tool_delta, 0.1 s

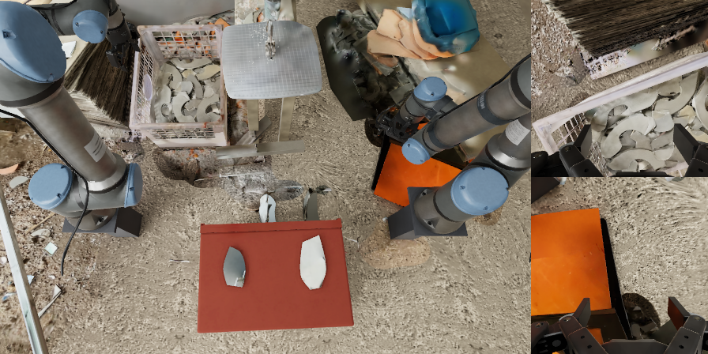R 486 1029 554, 0 100 0, -87 0 49, 87. L -461 869 771, -3 100 -1, 32 2 95, 88. Camera 656, 1 93 36, 100 -1 0

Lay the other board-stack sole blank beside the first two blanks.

R500500500500500500501 L626496484500495478499
